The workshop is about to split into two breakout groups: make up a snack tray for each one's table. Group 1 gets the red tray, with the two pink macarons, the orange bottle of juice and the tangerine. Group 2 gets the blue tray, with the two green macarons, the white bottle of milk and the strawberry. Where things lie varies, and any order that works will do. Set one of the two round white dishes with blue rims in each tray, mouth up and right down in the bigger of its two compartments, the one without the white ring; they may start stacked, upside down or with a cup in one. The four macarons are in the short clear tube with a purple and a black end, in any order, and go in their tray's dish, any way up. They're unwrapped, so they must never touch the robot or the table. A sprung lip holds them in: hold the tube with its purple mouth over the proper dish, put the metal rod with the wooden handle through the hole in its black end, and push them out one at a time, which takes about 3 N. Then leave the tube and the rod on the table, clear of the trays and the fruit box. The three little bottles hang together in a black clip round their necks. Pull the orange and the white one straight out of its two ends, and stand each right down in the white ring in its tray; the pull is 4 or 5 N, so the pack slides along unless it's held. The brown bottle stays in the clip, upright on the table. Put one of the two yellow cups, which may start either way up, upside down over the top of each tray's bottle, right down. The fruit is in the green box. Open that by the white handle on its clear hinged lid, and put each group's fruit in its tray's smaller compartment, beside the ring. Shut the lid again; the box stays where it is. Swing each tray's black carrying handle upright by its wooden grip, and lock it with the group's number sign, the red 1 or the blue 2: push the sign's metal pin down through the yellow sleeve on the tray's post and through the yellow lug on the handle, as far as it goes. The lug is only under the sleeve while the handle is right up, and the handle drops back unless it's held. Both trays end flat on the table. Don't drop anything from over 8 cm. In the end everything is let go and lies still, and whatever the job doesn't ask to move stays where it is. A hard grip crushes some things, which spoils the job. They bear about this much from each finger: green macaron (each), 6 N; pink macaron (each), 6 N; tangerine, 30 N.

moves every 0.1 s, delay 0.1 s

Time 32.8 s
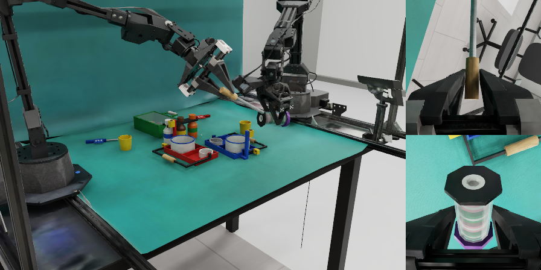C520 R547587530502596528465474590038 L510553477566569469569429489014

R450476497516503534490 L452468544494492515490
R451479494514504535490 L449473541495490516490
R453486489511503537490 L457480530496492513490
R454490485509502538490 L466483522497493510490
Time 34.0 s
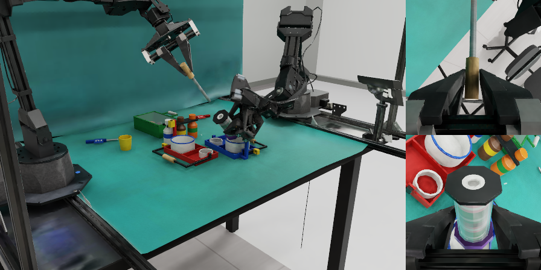C520 R516591523434554552515442580038 L488545494549582469587450506014

R499492495498499503490 L507517507
R500492495498499503490 L508515507499500500490
R500492495498499503490 L509513508
R500492495498499503490 L509512508501500499490
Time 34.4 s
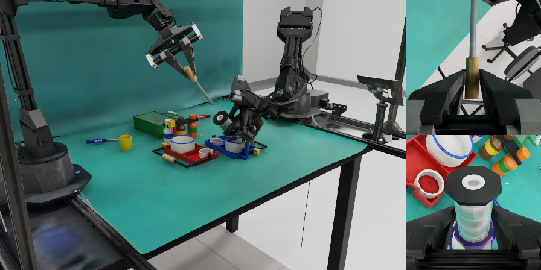C520 R516591523433554552515442580038 L491549496549581468587451507014

R500492496498499502490 L508513507
R500493497 L509513507
R499494498 L509512507
R499495498 L510510508500501499490
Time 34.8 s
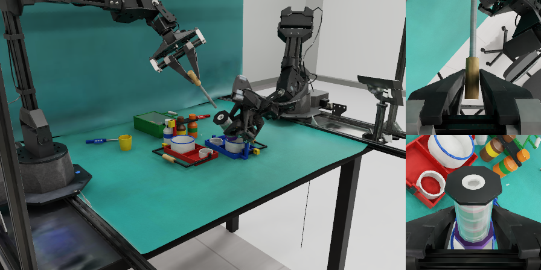C520 R516591522432553551515442580038 L493553499549581469586450507014

R500495499 L509509506
R500495499 L507510504
R500496499 L505508502
R500498499 L502506501
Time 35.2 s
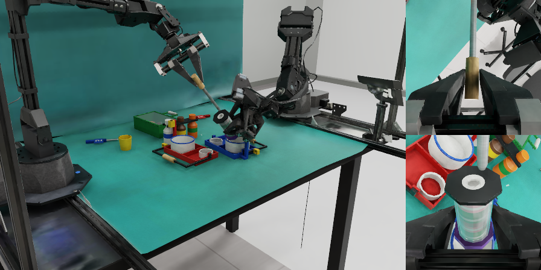C520 R516590522432553550515443581038 L495555500551581470586449507014

L501505500
L501505499
L501505499
L501505499
L501504500
L500503499
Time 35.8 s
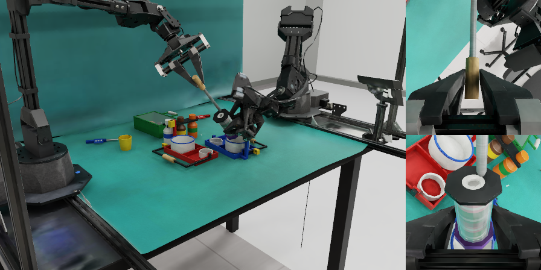C520 R516590522432554550515443581038 L496555501550581470586449506014

L500502499
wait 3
L499503499499500501490
L499506499499500502490
L499505500
L499503500
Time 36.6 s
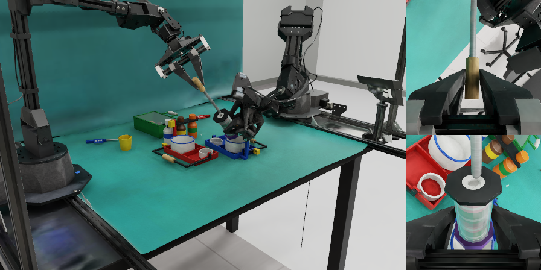C520 R516589522432554550515444581038 L496557501550581469586450507014

hold
L499502499
hold
hold
hold
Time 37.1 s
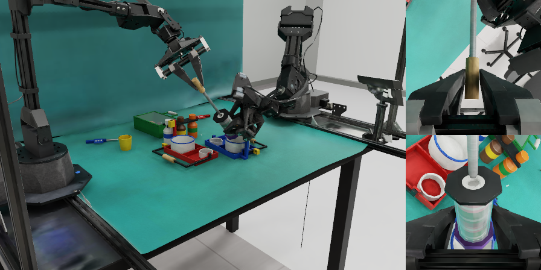C520 R516589522432554550515444581038 L495557501549581469586450507014

hold
L503501502
L505502504
L505502505
L506501505
L506502506
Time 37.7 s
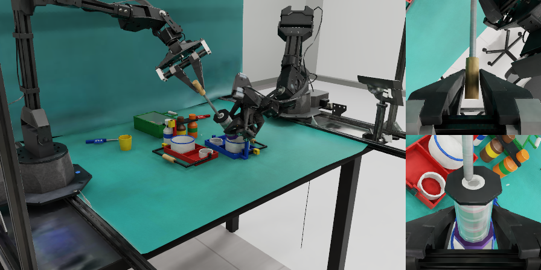C520 R517590522433554550515444581038 L496559501548581468587451507014

R498499500 L507505507
R497498501 L507507508
R495498501 L507510510
R494497501 L507511511
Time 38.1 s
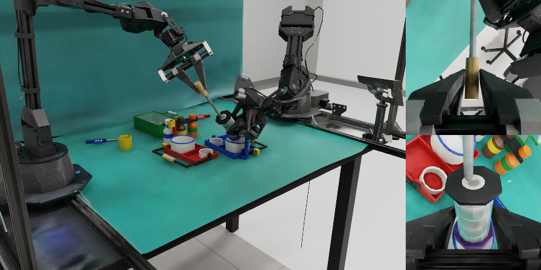C520 R519591521433555550514444581038 L497560501549581466587451507014

R493496502 L507511511
R491495502501500503490 L506509511
R489494502501500504490 L504508511503499500490
R489493501501500504490 L503507511503499500490
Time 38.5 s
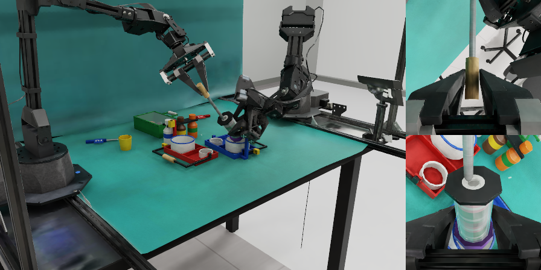C520 R520591521434556550513443581038 L498560501549580466586450507014

R489493501501500504490 L503508511503498500490
R488494501501500504490 L503508511503498500490
R488494501500500504490 L503507511503498500490
R488494500500499504490 L502507511
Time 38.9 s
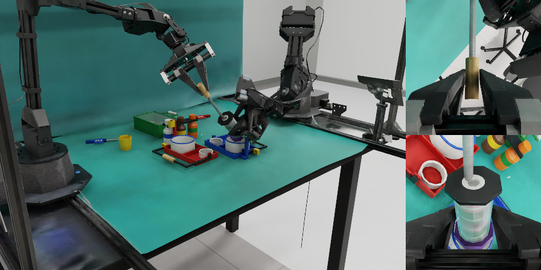C520 R520591521434556550514443581038 L499560501549580466586450507014

R487494500500499504490 L502507511
R487494501500500504490 L502507511
R487494501500500504490 L502507511
R487494501500499504490 L502507511
R487494501500499504490 L502507512
R487494501500500504490 L502507512
R487493501500500504490 L501507511
R487493501500500504490 L501507511
R487493501500500504490 L496498506
R487493501500500504490 L490490501503499499490
R488493501500500504490 L488488499
